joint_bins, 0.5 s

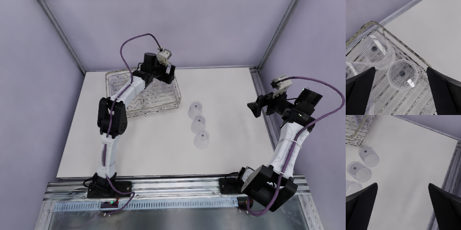R joints -37 64 62 -38 -57 -35, 298 -365 280, 85 41 -34, 44 -90 0, 90. L joints -22 134 118 -14 13 8, 584 28 156, 69 -53 -49, -61 -79 0, 89. Camera -156 -6 947, 51 1 -86, -3 -100 -2

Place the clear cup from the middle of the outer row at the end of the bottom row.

128 128 128 128 128 128 255 128 131 114 145 127 126 237
